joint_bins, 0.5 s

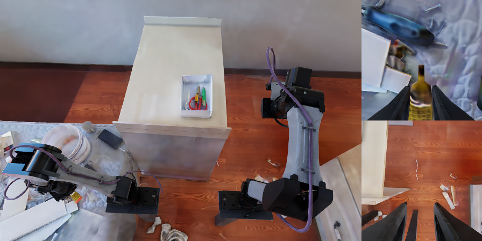R joints -14 70 78 -70 -6 -12, 275 -279 463, 48 -1 -88, -1 -100 1, 32. L joints 85 132 58 -10 3 32, 39 573 69, 6 9 -99, 80 -60 -1, 25. Camera -163 28 1071, 53 2 -85, 4 -100 0

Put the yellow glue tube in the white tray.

128 128 128 128 128 128 92 97 43 104 67 128 123 0
